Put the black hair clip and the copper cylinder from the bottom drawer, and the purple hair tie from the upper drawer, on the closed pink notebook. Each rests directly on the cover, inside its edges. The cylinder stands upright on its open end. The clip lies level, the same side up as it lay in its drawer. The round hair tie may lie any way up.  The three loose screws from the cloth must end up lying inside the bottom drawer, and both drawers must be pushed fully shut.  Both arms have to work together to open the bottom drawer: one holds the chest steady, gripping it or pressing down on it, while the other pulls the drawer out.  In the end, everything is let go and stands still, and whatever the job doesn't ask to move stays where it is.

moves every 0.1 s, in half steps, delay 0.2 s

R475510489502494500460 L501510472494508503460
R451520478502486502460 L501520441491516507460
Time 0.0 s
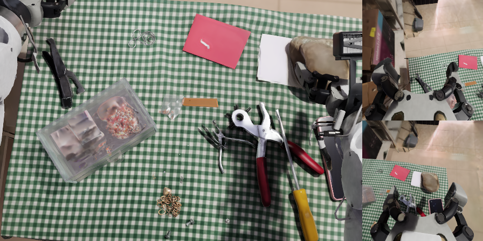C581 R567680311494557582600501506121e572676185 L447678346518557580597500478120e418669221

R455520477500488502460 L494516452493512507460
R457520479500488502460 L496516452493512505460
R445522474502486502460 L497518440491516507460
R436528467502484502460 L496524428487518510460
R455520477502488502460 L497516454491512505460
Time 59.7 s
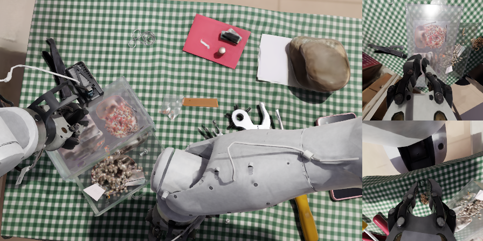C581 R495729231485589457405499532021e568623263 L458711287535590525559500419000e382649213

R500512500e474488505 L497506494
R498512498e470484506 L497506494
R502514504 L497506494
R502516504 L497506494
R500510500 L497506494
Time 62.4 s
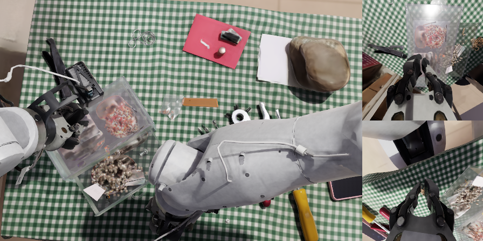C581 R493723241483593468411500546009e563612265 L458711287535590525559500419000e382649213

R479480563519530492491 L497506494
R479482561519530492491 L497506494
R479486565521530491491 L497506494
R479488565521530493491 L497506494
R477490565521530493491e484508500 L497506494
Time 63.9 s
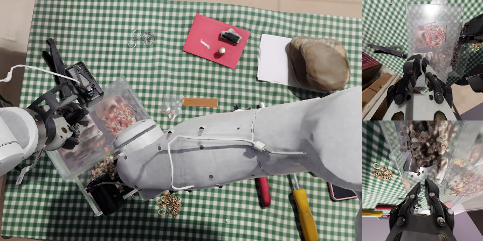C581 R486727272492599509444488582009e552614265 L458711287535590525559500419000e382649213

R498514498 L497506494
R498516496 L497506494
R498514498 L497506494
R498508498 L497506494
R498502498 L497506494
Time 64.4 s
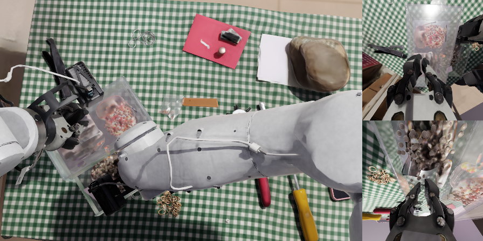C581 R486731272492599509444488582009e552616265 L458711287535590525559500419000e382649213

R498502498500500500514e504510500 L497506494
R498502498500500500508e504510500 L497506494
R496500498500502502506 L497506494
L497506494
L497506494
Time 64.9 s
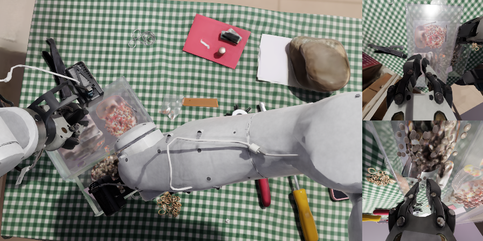C581 R486731272492599509445488582017e552617265 L458711287535590525559500419000e382649213

L497506494
L497506494
L497506494
L497506494
L497506494
L499506494
L497506494
L497506494
L497506494
R502474498498498498500 L497506494
R502448496496496498500 L497506494
R508430503494502497500 L497506494
R517428508491508495500 L497506494
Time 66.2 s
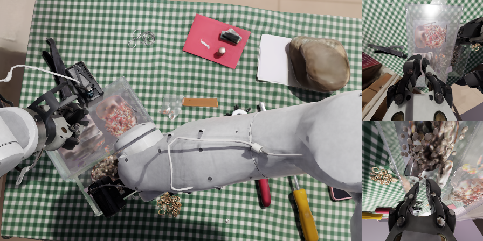C581 R486726271493599507444490582017e554615265 L458711287535590525559500419000e382649213

R522454518494520497500 L497506494
R525482521498532496500e530506500 L497506494
R528500519498538496500e528520499 L497506494
R524504515496538498500 L497506494
R526504519498538496500 L497506494
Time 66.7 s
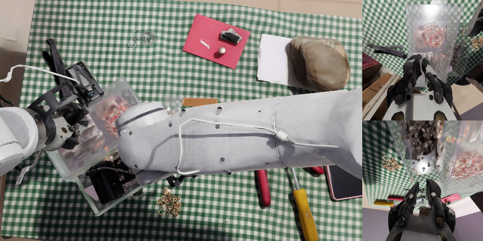C581 R492717274498600503462496592017e559611266 L458711287535590525559500419000e382649213

R526506519498538496500 L497506494
R526508519498538496500 L497506494
R526510519498538496500 L497506494
R526510519498538496500 L497506494
R526510519498538496500e519526494 L497506494
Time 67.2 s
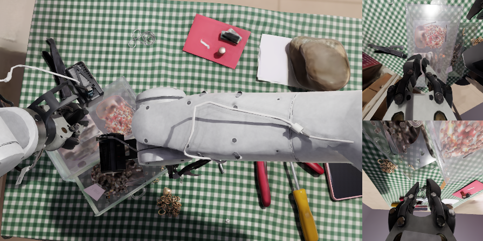C581 R498719279502600501495499600017e564614265 L458711287535590525559500419000e382649213

R526510519498538496500e519528494 L497506494
R524510517496538496500 L497506494
R524510517498538496500 L497506494
R526510519498538496500 L497506494
R526510517498538496500 L497506494
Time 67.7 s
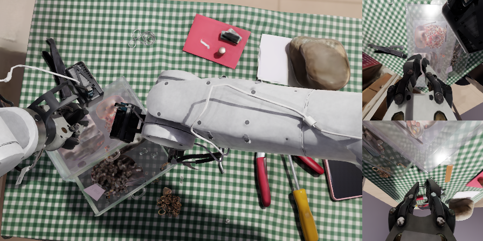C581 R505721284505600498529501596017e567619264 L458711287535590525559500419000e382649213

R527510521498538496500 L497506494
R526510519498538496500 L497506494
R526510519498540496500 L497506494
R526510517498538496500 L497506494
R524510517498536496500 L497506494
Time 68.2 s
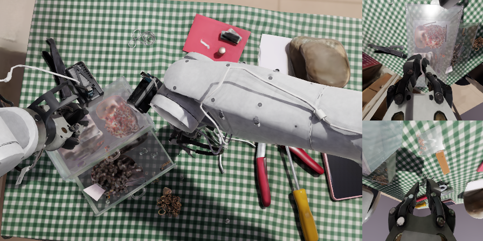C581 R512724288507600493560501580017e570622263 L458711287535590525559500419000e382649213

R516506512498522498500 L497506494
R513506511498518498500 L497506494
R513506511498520498500 L497506494
R515506510500520498500 L497506494
R513504509500518498500 L497506494
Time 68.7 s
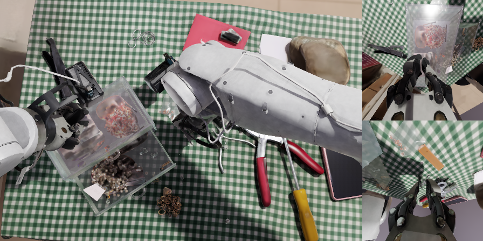C581 R517726291507599490577501564017e571624262 L458711287535590525559500419000e382649213

R511504509498516500500 L497506494
R511504509498516500500 L497506494
R513504509500518498500 L497506494
R507502505500510498500 L497506494
R502502504 L497506494
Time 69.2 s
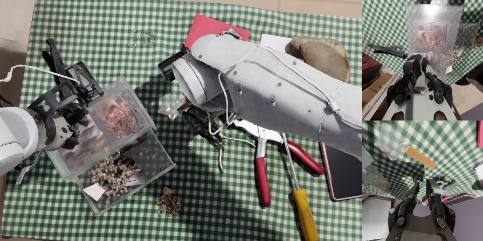C581 R520727293507599488586500552017e572626262 L458711287535590525559500419000e382649213

L497506494
L497506494
L497506494
L497506494
L497506494
L497506494
L497506494
R500510500500508500500 L497506494
R498518498500514500500 L497506494
R498520498500512500500 L497506494
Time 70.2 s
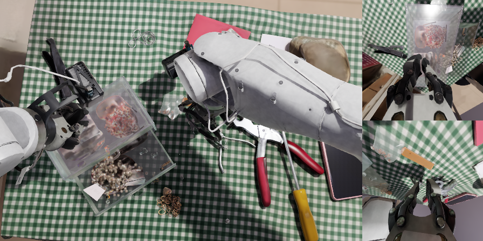C581 R520727293507599488587500549017e572627261 L458711287535590525559500419000e382649213

R498516498500506500500 L497506494
R500514500500504500500 L497506494
R500512500 L497506494
R500512500 L497506494
R498514500 L497506494
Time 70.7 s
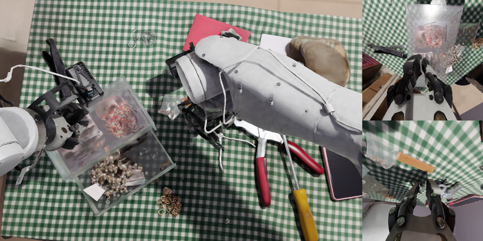C581 R521732293506599487590500544017e571629261 L458711287535590525559500419000e382649213

R500512500 L497506494
R500506500 L497506494
L497506494
R502500500500502500483 L497506494
R502500500500502500483 L497506494
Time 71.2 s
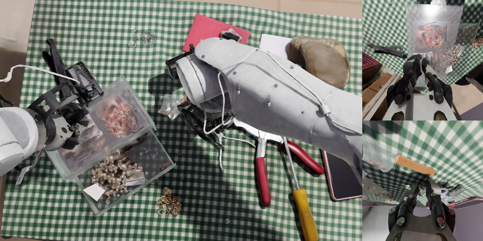C581 R520733293506599487590500543017e570631260 L458711287535590525559500419000e382649213

R502500500500500500492 L497506494
L497506494
L497506494
L497506494
L497506494
L497506494
L497506494
L497506494
L497506494
L497506494
L497506494
L497506494
R498488502 L497506494
R496474504 L497506494
R492460503 L497506494
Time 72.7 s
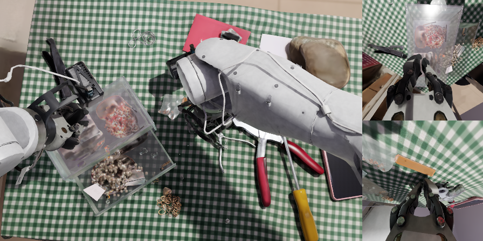C581 R520733292506599487590500543005e571630260 L458711287535590525559500419000e382649213

R490454501 L497506494
R492470501 L497506494
R496488502 L497506494
L497506494
L497506494
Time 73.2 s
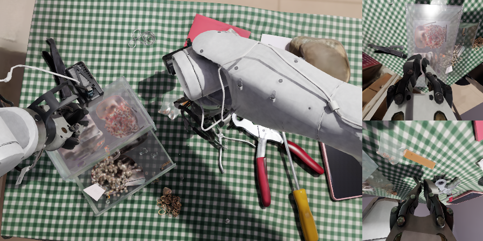C581 R519726293506599487590500544005e572626261 L458711287535590525559500419000e382649213

L497506494
L497506494
L497506494
L497506494
R491492493500490502496 L497506494
R482486486500478502496 L497506494
R478488482500466504496 L497506494
R478492482498462504496 L497506494
R478492481498462504496 L497506494
R478492482498462502496 L497506494
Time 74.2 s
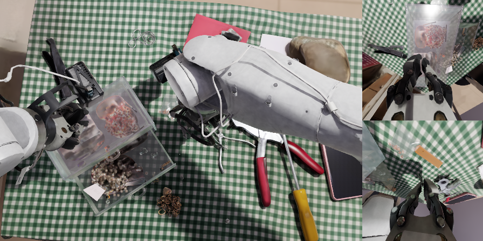C581 R514723290505599487579503561005e571624262 L458711287535590525559500419000e382649213

R478492481498462502496 L497506494
R478492482500462504496 L497506494
R478494482500462504496 L497506494
R478494482498462504496 L497506494
R476494481498462504496 L497506494
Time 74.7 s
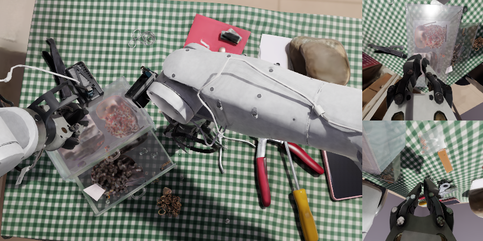C581 R509721286506599488557506582005e568622263 L458711287535590525559500419000e382649213

R478494482500462504496 L497506494
R476494481500462504496 L497506494
R478496481498462504496 L497506494
R476496481498462504496 L497506494
R478498482498462504496e478486505 L497506494
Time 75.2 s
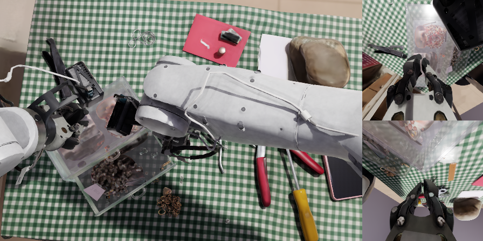C581 R503719281506599489526509596005e565619264 L458711287535590525559500419000e382649213

R476498481498462504496 L497506494
R478498482500462502496 L497506494
R476498481500462504496 L497506494
R476498481498462504496 L497506494
R478498481498462504496 L497506494
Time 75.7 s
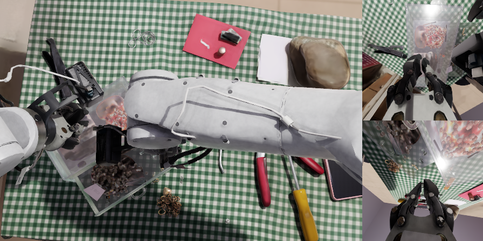C581 R495718276505599490488510599005e560617265 L458711287535590525559500419000e382649213

R478500482500462504496 L497506494
R478500481500462504496 L497506494
R475500479498462504496 L497506494
R480520482498468502496e483524496 L497506494
R484538486498474502496e485536494 L497506494
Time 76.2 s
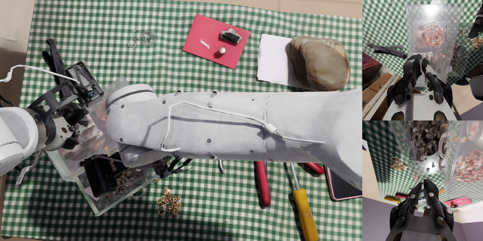C581 R490718271504600491459510590005e556616265 L458711287535590525559500419000e382649213

R490534485498486502496 L497506494
R497528490 L497506494
R502528496 L497506494
R502530496 L497506494
R500524496 L497506494
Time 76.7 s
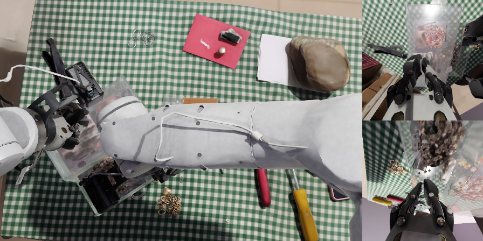C581 R487724269504600492445509583005e553621264 L458711287535590525559500419000e382649213

R500518496 L497506494
R502516498 L497506494
R502518498 L497506494
R502518498 L497506494
R500518496 L497506494
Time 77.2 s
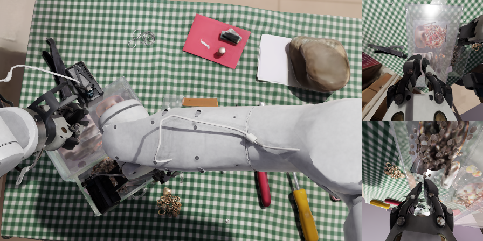C581 R487729269504600492445509583005e552624263 L458711287535590525559500419000e382649213

R502512498 L497506494
R502506498 L497506494
R502504498 L497506494
R502504498500498498514 L497506494
R502504498498498498508 L497506494
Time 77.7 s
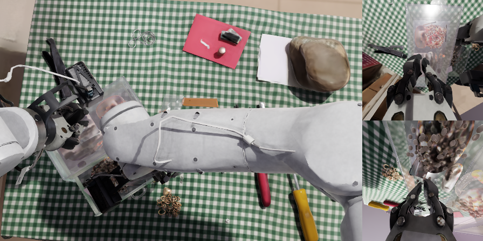C581 R487730269504600491445509583005e551625263 L458711287535590525559500419000e382649213

R500502498498500500505 L497506494
L497506494
L497506494
L497506494
L497506494
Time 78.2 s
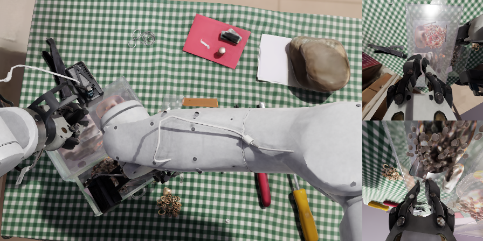C581 R487731268504599491445510583012e553624263 L458711287535590525559500419000e382649213

L497506494
L497506494
L497506494
L497506494
L497506494
L497506494
L497506494
R500474500 L497506494
R500446500 L497506494
R498436500503508508526 L497506494
R496440496506516517526 L497506494
R499464488505520524518 L497506494
R498484486503522528500 L497506494
R502496484501526528500e577526485 L497506494
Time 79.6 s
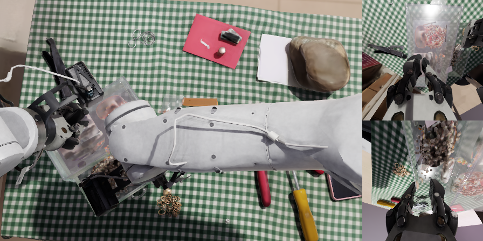C581 R486719266493599493452503588037e561620264 L458711287535590525559500419000e382649213

R502498480501526528500e576534479 L497506494
R499498476501526528500 L497506494
R499498476501526528500 L497506494
R499498478501524528500 L497506494
R500500480501524526500 L497506494
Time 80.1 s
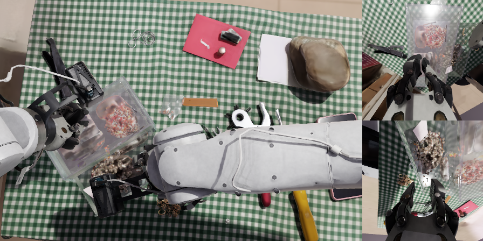C581 R486718263467594500475491596038e579625259 L458711287535590525559500419000e382649213

R501500478501526526500 L497506494
R503500475501526528500 L497506494
R503502475499524526500 L497506494
R503504475499526526500 L497506494
R501502478501526526500e542542447 L497506494
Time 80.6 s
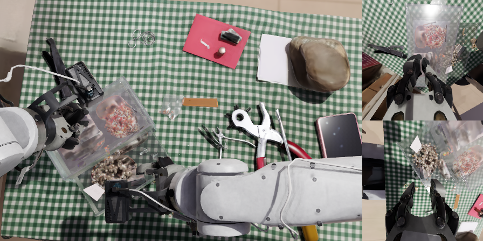C581 R485716259445583512501486599038e592633250 L458711287535590525559500419000e382649213

R503504473501524526500e540544443 L497506494
R499506478499526528500 L497506494
R500510482499526528500 L497506494
R500520484501526526500 L497506494
R500528486501526526500 L497506494
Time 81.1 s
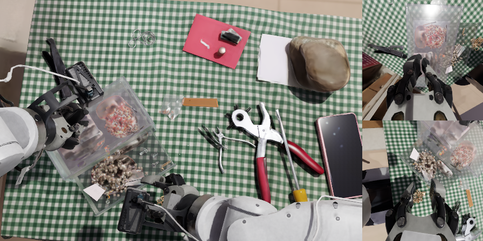C581 R484716255431567527525487596038e600642239 L458711287535590525559500419000e382649213

R500534486499526526500 L497506494
R499536490501526524500 L497506494
R497536494501526524500 L497506494
R493534493501526526500 L497506494
R489532509500524514500 L497506494
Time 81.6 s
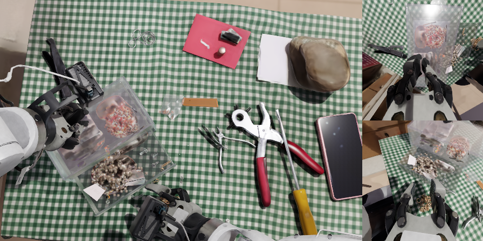C581 R483721253425546547551495586038e599654227 L458711287535590525559500419000e382649213

R482530520498518504500 L497506494
R467510544500512502500 L497506494
R464504555500506500500 L497506494
R477498543e478510505 L497506494
R482498538e482510502 L497506494
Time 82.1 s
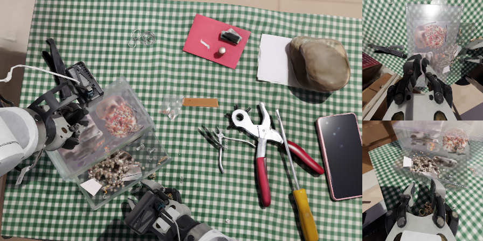C581 R479727258429541557562500578038e593662222 L458711287535590525559500419000e382649213

R482504534500504498500 L497506494
R478500537 L497506494
R483498530 L497506494
R489498527 L497506494
R491500523 L497506494
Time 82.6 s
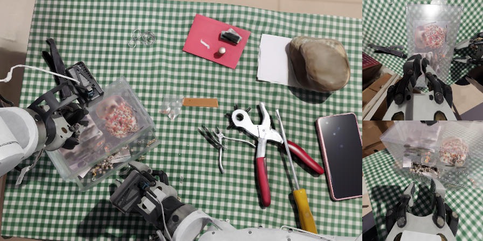C581 R473726267430541558563500577038e587664225 L458711287535590525559500419000e382649213

R492500521 L497506494
R494500519502502500500 L497506494
R496500515 L497506494
R495500513 L497506494
R494500515 L497506494
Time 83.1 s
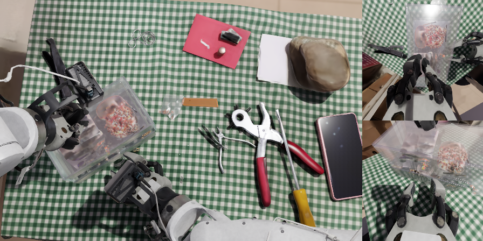C581 R471726271430541558564499577038e585664226 L458711287535590525559500419000e382649213

R494500517 L497506494
R497498512 L497506494
R501498508 L499506494
R501498508 L499506494
R501498508 L499506494
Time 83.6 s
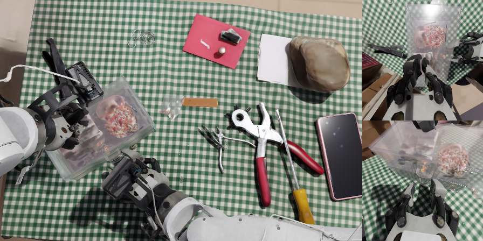C581 R470727272430541558564499577038e584664227 L458711287535590525559500419000e382649213

R501498508 L497506494
R501498508 L499506494
R501498508 L499506494
R501498508 L499506494
R504486502 L499506494
R509474495 L499506494
R507456493 L499506494
R504446496 L499506494
R496454502 L499506494
R495472507 L499506494
R499490506 L499506494
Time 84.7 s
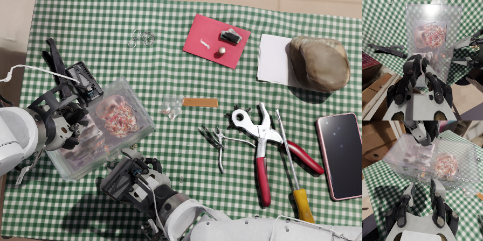C581 R470718272430541559564499577038e587662228 L458711287535590525559500419000e382649213

R500496504 L499506494
R500500504500500500476 L499506494
R498500504500500500476 L499506494
R498500504500500500484 L499506494
R496500500500500500489 L499506494
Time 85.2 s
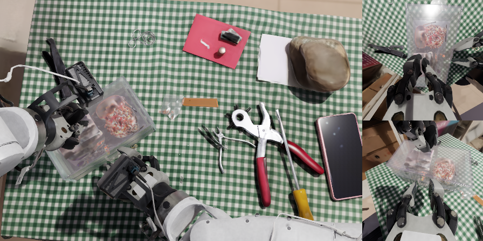C581 R470716273430541559564499577026e588661229 L458711287535590525559500419000e382649213

R496500500500500500489 L499506494
R498500498500500500489 L499506494
R498500498 L499506494
L499506494
L499506494
L499506494
L499506494
L499506494
L499506494
L499506494
R510500481 L499506494
R524500461 L499506494
R532500446 L499506494
R530500448 L499506494
R522500463 L499506494
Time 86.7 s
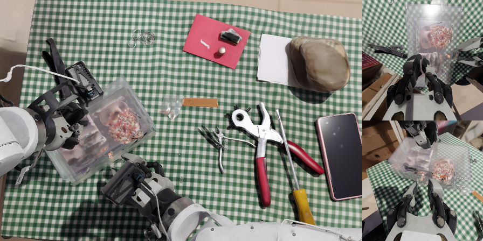C581 R474716267431541559564499576026e591661227 L458711287535590525559500419000e382649213

R517500470e521502471 L499506494
R517500472e519504470 L499506494
R515500474 L499506494
R512500478 L499506494
R510498481 L499506494
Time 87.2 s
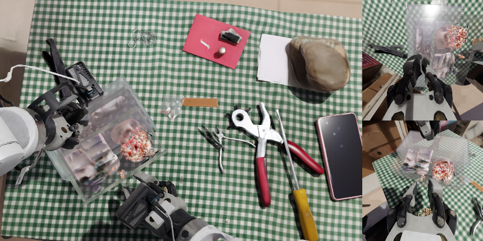C581 R479716260430541559564498577026e596661221 L458711287535590525559500419000e382649213

R507498487 L499506494
R505500489 L499506494
R507500487e510504479 L499506494
R508500485e511504475 L499506494
R508500485 L499506494
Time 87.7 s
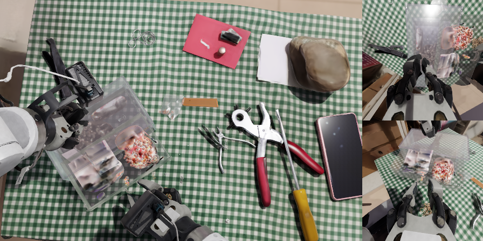C581 R481716257430541559564498577026e598660219 L458711287535590525559500419000e382649213

R505498489 L499506494
R501498494 L499506494
L499506494
L499506494
L499506494
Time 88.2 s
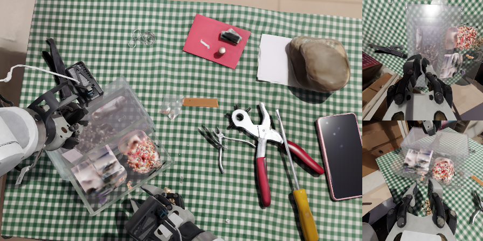C581 R482716255431541559564499576026e599661216 L458711287535590525559500419000e383649214

L499506494
L499506494
L499506494
L503486488496502502500
L506466479494502503500
L520466463485506508500
L528478448475508513500
L539486439471510513500e521502558
L537488439472512515500e518492568
L519490470485510510500
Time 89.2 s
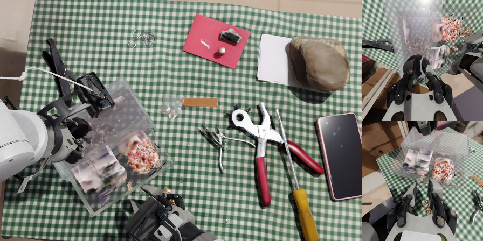C581 R482716255431541559564499577026e599661216 L462707274528596506556489418000e385649220

L523492469485508508500
L522496451477508513500e500444587
L514494468485508512500e501450572
L508500481489506511500
L515506472483506510500
